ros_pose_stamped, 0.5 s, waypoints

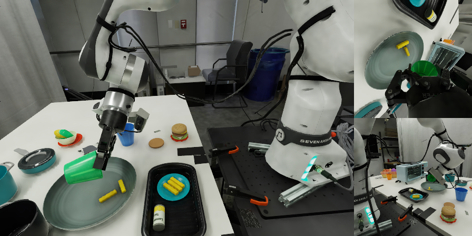R 561 16 109, 20 76 -61, -27 64 72, 78. Camera 365 380 449, -5 -88 -48, -100 8 -4
pose: {position: {x: 0.5608, y: 0.0161, z: 0.1095}, orientation: {x: -0.080, y: 0.894, z: 0.414, w: 0.151}}
gripper: {position: 0.0783}

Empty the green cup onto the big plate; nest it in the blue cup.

pose: {position: {x: 0.5519, y: -0.0786, z: 0.1505}, orientation: {x: 0.225, y: 0.854, z: 0.469, w: -0.009}}
gripper: {position: 0.0663}
